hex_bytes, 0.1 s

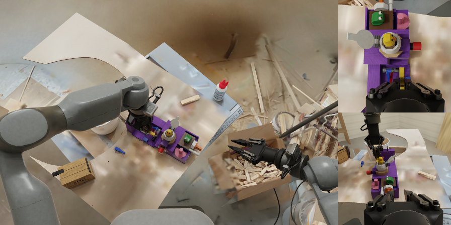R 236 928 329, -70 54 46, 55 0 83, 25. L -73 1028 418, 15 99 -7, -52 2 -86, 10. Camera 1113, 1 90 44, 100 -1 0

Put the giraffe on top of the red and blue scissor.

800800800800800800B967FD7F17FE8027FA802FFF
